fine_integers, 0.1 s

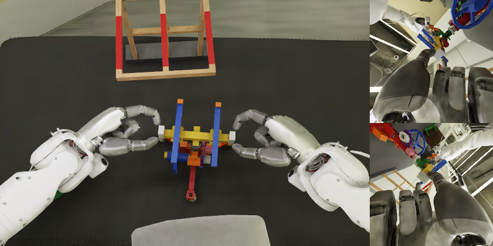R 404 -73 239, 4 87 -50, -100 6 2, 32, tips -50 -70 198, -47 -109 198, -28 -73 100, -8 -77 94, 10 -85 84. L 414 106 234, -7 -96 -25, 100 -7 -2, 28, tips -50 74 194, -48 110 192, -28 77 99, -7 79 94, 11 85 83. Camera 170 35 1015, 32 1 -95, 2 -100 0
40408,-7319,23897,-15219,16363,9048,3209,-5030,-6994,19778,-4681,-10895,19766,-2820,-7316,9961,-825,-7713,9401,1013,-8458,8399,41404,10610,23431,14475,13717,-11408,2840,-4951,7389,19406,-4773,11018,19213,-2816,7663,9902,-742,7901,9386,1114,8544,8339

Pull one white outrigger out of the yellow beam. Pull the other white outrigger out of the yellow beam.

40466,-7008,23704,-15208,16383,9033,3492,-5029,-6996,19777,-4675,-10878,19761,-2828,-7329,9947,-825,-7713,9400,1012,-8458,8399,41334,10287,23336,14407,13763,-11355,3125,-4950,7392,19405,-4767,11001,19207,-2813,7658,9908,-747,7908,9378,1114,8545,8338
